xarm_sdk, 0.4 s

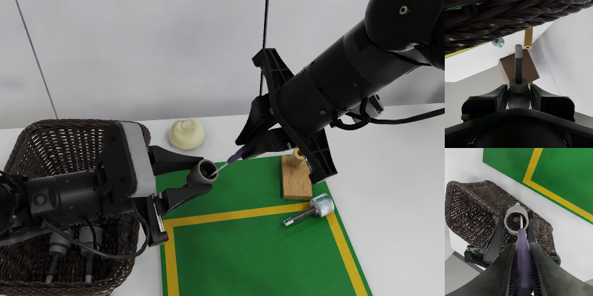R 356 -91 230, 27 51 -81, -84 -28 -46, 10. L 385 -29 153, 30 -92 -26, 90 18 40, 30. Camera 5 -9 583, 70 -10 -71, -14 -99 0
right.set_servo_cartesian([356.0, -91.2, 229.6, -150.5, 20.9, -60.2])
right.set_gripper_position(88)
left.set_servo_cartesian([385.4, -28.9, 152.7, 122.4, 61.3, 47.0])
left.set_gripper_position(252)

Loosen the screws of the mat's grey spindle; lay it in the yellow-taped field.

right.set_servo_cartesian([357.5, -88.5, 224.9, -151.3, 20.9, -60.1])
right.set_gripper_position(0)
left.set_servo_cartesian([384.4, -30.6, 155.6, 120.4, 61.8, 44.5])
left.set_gripper_position(0)
